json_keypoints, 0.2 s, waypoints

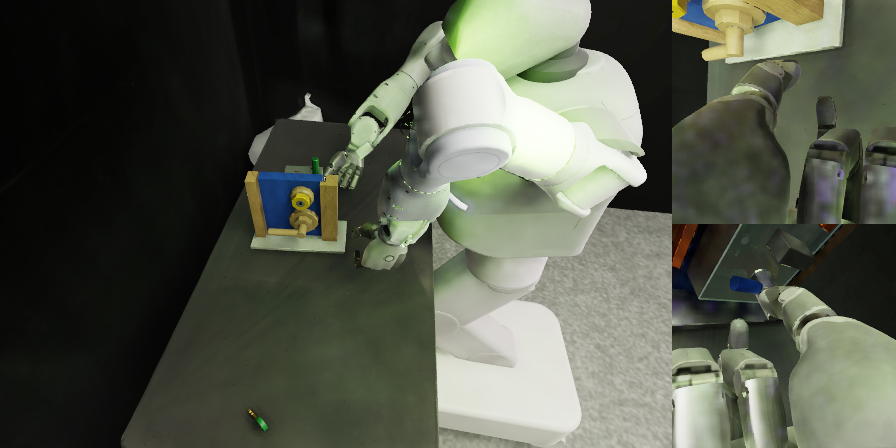R 443 -130 85, 44 90 -6, 15 -1 99, 22, tips -49 -75 197, -46 -103 196, -29 -73 101, -9 -76 96, 11 -84 87. L 346 96 107, 37 -74 -57, -20 53 -82, 28, tips -45 78 195, -44 114 194, -23 80 98, -2 81 92, 15 86 84. Camera 364 727 826, 4 -70 -72, -100 -5 0
{"right": {"points": [390.2, -237.3, 92.5, 439.6, -129.5, 64.9, 445.8, -129.8, 106.1], "thumb": [-49.2, -75.1, 197.4], "index": [-46.1, -102.7, 195.6], "middle": [-29.1, -73.4, 100.8], "ring": [-8.9, -76.5, 95.9], "little": [10.6, -84.5, 87.0]}, "left": {"points": [302.1, 184.4, 175.1, 341.2, 108.6, 87.4, 350.7, 83.1, 126.6], "thumb": [-44.7, 78.0, 195.3], "index": [-44.5, 113.7, 194.5], "middle": [-23.1, 79.9, 98.1], "ring": [-2.3, 81.1, 92.4], "little": [14.9, 85.8, 84.0]}}

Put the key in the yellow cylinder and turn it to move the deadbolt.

{"right": {"points": [390.3, -237.3, 92.6, 439.6, -129.5, 63.7, 446.2, -129.8, 107.6], "thumb": [-48.9, -75.8, 197.1], "index": [-45.9, -102.2, 195.3]}, "left": {"points": [303.5, 197.2, 175.5, 343.8, 123.1, 86.6, 352.1, 95.3, 127.6], "thumb": [-44.7, 78.1, 195.2], "index": [-44.4, 113.5, 194.4], "middle": [-23.1, 80.0, 98.0]}}
